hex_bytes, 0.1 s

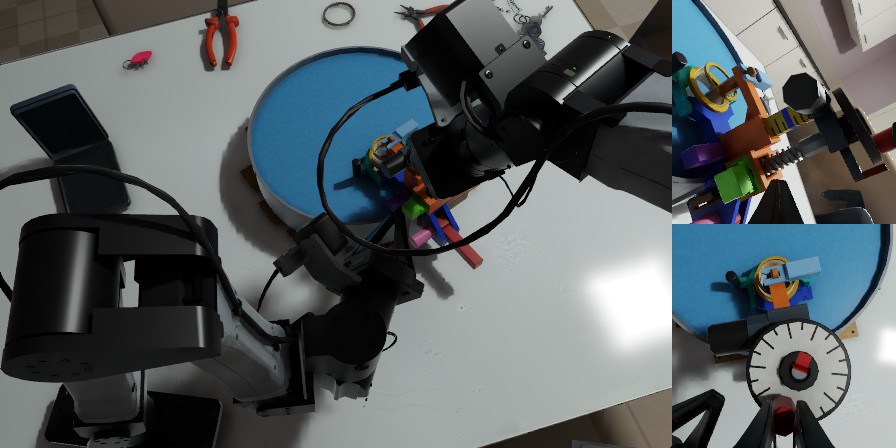R 74 526 352, -20 88 44, 90 -1 44, 12. L 23 599 317, 32 5 95, 52 -84 -13, 0. Camera 737, -6 88 47, 100 7 0

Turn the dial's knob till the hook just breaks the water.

83080F81B8007F97FFEFE800800800800800800FFF
